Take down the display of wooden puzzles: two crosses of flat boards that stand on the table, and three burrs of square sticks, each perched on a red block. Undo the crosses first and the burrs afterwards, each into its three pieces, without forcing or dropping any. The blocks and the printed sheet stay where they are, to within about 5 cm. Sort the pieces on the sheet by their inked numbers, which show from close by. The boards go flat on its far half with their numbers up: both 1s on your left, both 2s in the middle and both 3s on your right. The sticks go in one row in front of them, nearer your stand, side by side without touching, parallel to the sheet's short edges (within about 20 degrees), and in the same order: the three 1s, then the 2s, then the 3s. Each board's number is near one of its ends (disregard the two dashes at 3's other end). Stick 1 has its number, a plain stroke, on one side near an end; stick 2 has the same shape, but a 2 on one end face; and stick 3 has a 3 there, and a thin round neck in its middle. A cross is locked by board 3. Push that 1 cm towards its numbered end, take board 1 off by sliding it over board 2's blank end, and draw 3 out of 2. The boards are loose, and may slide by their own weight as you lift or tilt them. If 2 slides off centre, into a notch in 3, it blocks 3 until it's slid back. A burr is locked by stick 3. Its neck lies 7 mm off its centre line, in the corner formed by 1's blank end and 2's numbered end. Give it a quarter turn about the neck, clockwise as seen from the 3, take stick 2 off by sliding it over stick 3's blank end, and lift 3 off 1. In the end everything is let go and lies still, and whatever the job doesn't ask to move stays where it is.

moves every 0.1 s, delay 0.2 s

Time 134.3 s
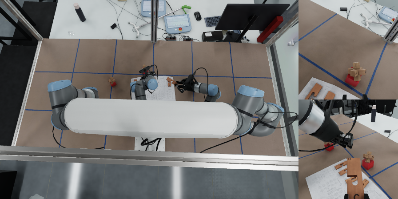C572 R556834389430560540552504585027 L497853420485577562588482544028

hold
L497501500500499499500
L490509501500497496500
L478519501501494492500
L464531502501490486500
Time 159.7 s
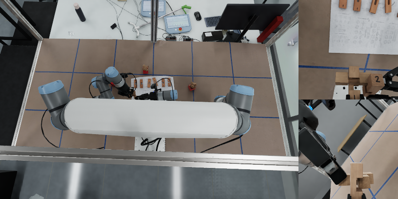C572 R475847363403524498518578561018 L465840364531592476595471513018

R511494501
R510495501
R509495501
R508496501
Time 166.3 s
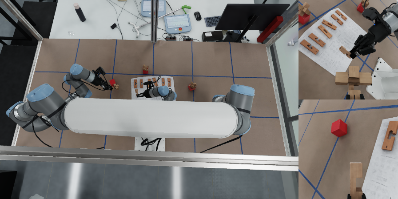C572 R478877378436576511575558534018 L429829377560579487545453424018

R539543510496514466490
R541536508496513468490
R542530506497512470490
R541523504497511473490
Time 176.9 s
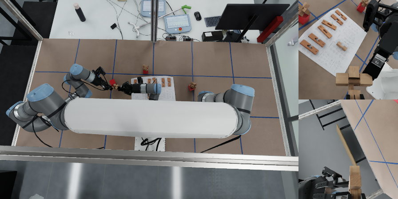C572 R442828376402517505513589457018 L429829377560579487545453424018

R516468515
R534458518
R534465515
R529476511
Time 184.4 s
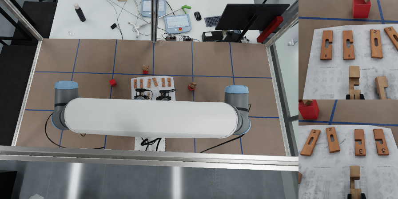C572 R534896383498583555600500504017 L487896384502585552600498499018

L506500496
L503500498
L502500499
hold
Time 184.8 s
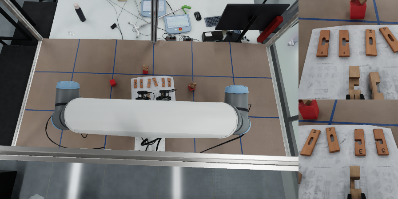C572 R534896383498583555600500504017 L489896382501583556600499500018

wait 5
R500506500 L499506500499500500490
R500511500499501501490 L499512500
R500516500 L498518501498500500490
R501519500 L498520501
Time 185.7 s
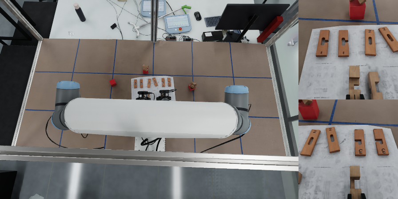C572 R534896384498583555600500504017 L490897382501583556600499500018

R501519500 L498519502
R501518500 L499517502
R500514500 L500513501
R500511500 L500509501
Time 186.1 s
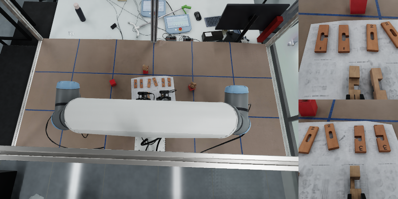C572 R534900384498584555600500504017 L489901382500584555600500500018

R500507500 L500506501
R500504499 L500503501
R500503499499500500514 L500501501500500500514
R500501499499500500512 L500500500500500500510
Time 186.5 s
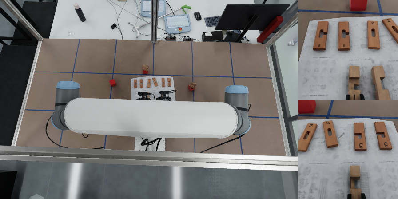C572 R534902384498584555600501504017 L489904382500584555600500500018

R500501499499500500512 L500499501500500500510
R500499500499500500512 L500499501499500500510
R500495500500500500507 L500495501
R500491501 L500491501
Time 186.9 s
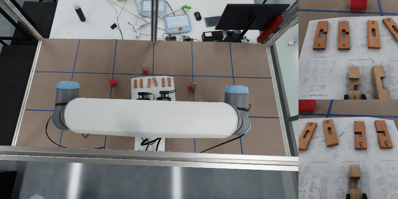C572 R534903383497584554600501504026 L489904382500584555600500500026

R500483501 L500483500
R500477501 L500476500
R501470501 L500470500
R501465501 L500465500
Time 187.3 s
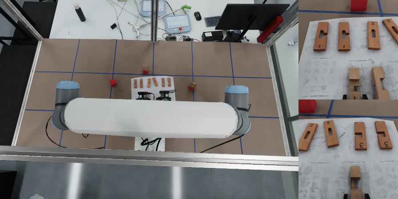C572 R534901383497584554600501504029 L489902382500584554600500500028

R501471501 L499472500
R501479500 L499480500
R501487500 L499488500
R501493500 L499494500
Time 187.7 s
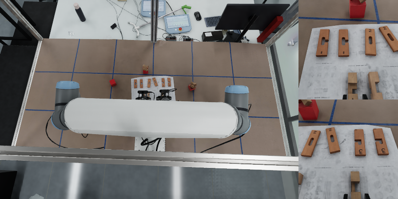C572 R534894383497584554600501504029 L490895382500584554600500500028

R501496501 L499497500
R501498501
hold
L500502500
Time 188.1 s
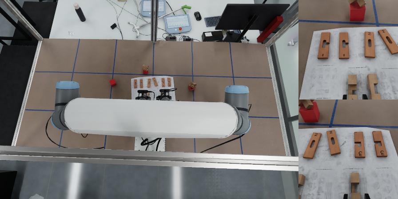C572 R534892383497584554600501504029 L490892382500584554600500500028

L500502500
L500502500
L500502500
L500502500
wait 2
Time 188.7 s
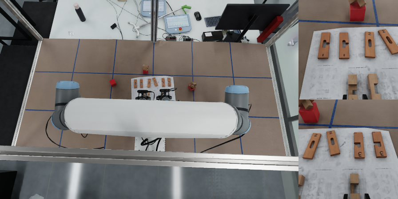C572 R534892384498584554600501504029 L490892382500584554600499500028

hold
L498498506500501501500
L490493521500504504500
L479486544500508508500
L467477567500512513500
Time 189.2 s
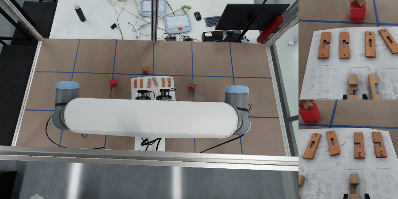C572 R534892384497584554600501504029 L489893382500584554600500500028

L455469585500516516500
L447462595500518518500
L445458595500519518500
L448459585499517516500
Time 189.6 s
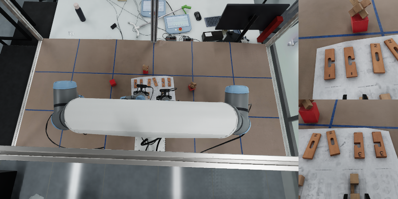C572 R534892384498584554600501504029 L483889396497584554599509491028

L458465566499514513500
L471475544499509509500
L482484526500505505500
L491491513500503502500
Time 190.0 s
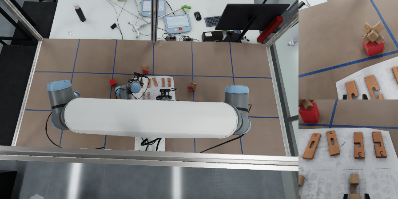C572 R534892384498584554600501504029 L472880417493583555595523477028

L495495506
L498497503
L499498501
hold
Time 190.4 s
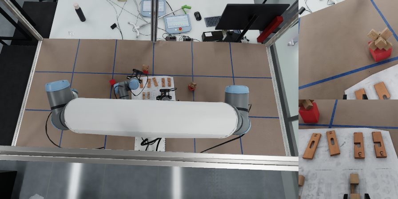C572 R534892384498584554600501504029 L469877422493583555593526474028

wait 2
L503500502500501502500
L511500507499505506500
L522500515499511512500
L535498525497518519500
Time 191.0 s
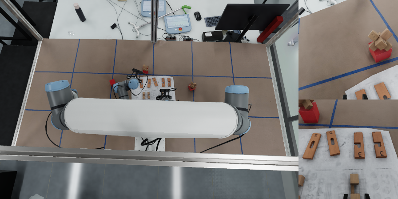C572 R534892384498584554600501504029 L469877423493583555593526473028

L546495532496524525500
L555490537495528529500
L559485538494530531500
L557481537493529530500
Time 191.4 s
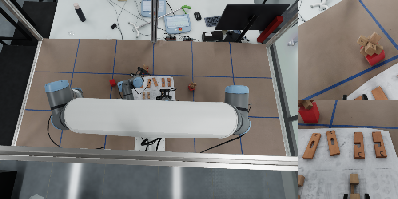C572 R534892384498584554600501504029 L476876427489582555584537461028

L551480532494526527500
L539482525495520521500
L526487516496513514500
L516492510498508509500
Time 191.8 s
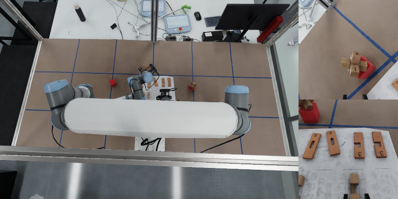C572 R534892384498584554600501504029 L488873434483581556564552443028

L509496505499504505500
L504498503499502503500
L502499501
hold
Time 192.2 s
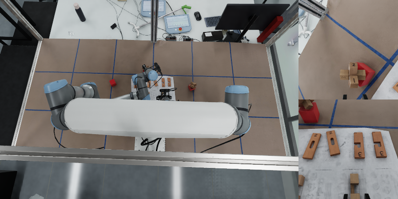C572 R534892384498584554600501504029 L495870438480581556550557435028

hold
hold
hold
hold
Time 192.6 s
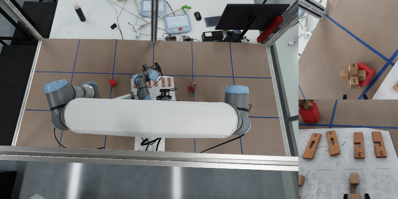C572 R534892384498584554600501504029 L495870438479581555549558435028

hold
L499505503502500500500
L498510507
L497515510504501500500
L496519512504501501500
L496517509503501501500
L496518509503501501500
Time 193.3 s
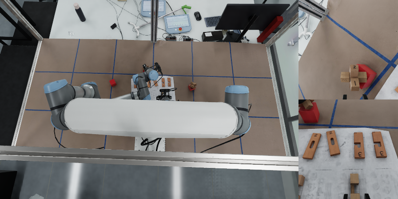C572 R534892384498584554600501504029 L495871440479580557549559436028

L496519508504501501500
L496521509504501501500
L496523509504501501500
L496520507503501501500
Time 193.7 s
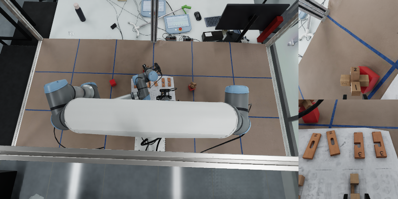C572 R534892384498584554600501504029 L494874442479578559549561437028

L496519508
L495519510
L494519511
L495515510
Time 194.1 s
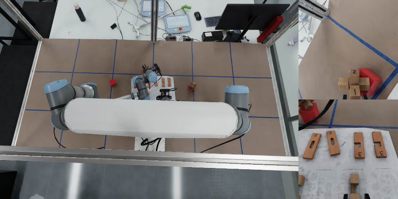C572 R534892384498584554600501504029 L494880445479576562548563439028

L495512509
L496509508
L498507506
L499505504
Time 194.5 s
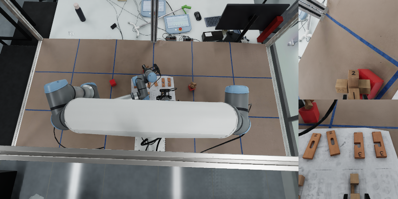C572 R534892384498584554600501504029 L493884447479576562548563439028

L499503503
L500501502
L500500501501500500472
L500499500501500500472
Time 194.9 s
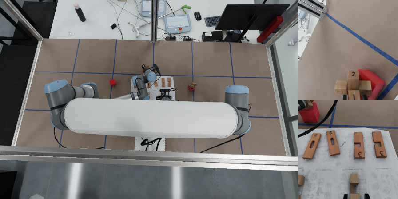C572 R534892384498584554600501504029 L492885448479576562548563439028

L500499500501500500472
hold
L500500499500500500482
L500501499500500500482
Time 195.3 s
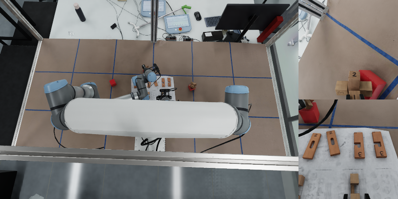C572 R534892384498584554600501504029 L492885448479575562548564439018

L500499498499500500482
L500496499
L500489499
L500484499
L499474500
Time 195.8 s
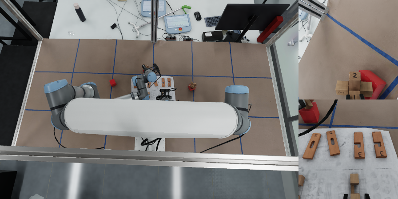C572 R534892384498584554600501504029 L492884448479575562548564439018

L499466502
L499471502
L498479502
L499487502
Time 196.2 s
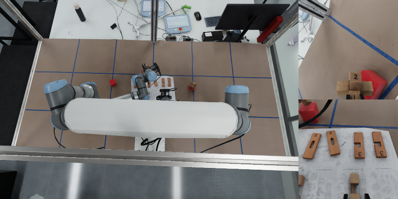C572 R534892384498584554600501504029 L493879448479576562548563439018

L499492501
L499496501
L499497501
L499498501
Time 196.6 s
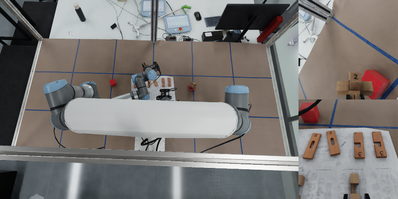C572 R534892384498584554600501504029 L492876448479576562547563439018

hold
hold
hold
hold
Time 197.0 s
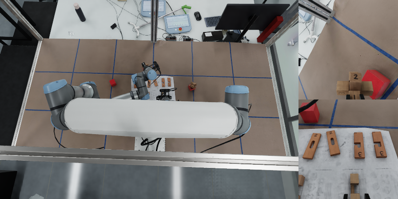C572 R534892384497584554600501504029 L492875448479576562548563439018

hold
L500500498500499499490
L497498491497497495490
L494493481494493489490
L489487467489489482490
L485479452484485476490
L483470436480481471490
L481459421476478468490
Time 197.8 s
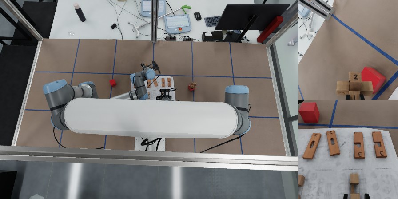C572 R534892384497584554600501504029 L491873444482580557555556438018

L479448407473476466490
L478437396470475466490
L477429388468476467490
L482443412475482476490
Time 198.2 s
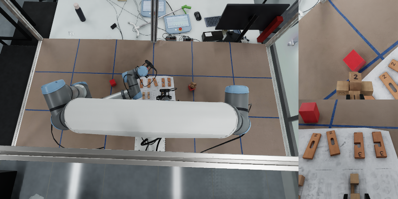C572 R534892384497584554600501504029 L486865427496592538576528442018

L481440411475483478490
L481439414476484481490
L481438414476485482490
L482442421478487485490
